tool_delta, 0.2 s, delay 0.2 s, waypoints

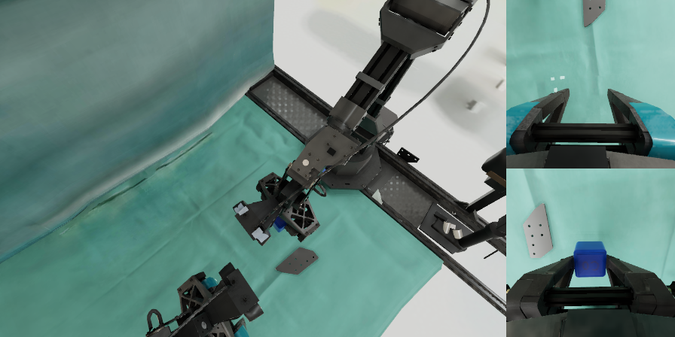R 63 628 195, -11 99 -8, -61 -1 80, 41. L -43 609 11, 37 89 27, 59 0 -81, 56. Camera 689, 0 89 47, 100 0 0

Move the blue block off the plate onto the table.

R486552498500503504488 L500500500501500500501
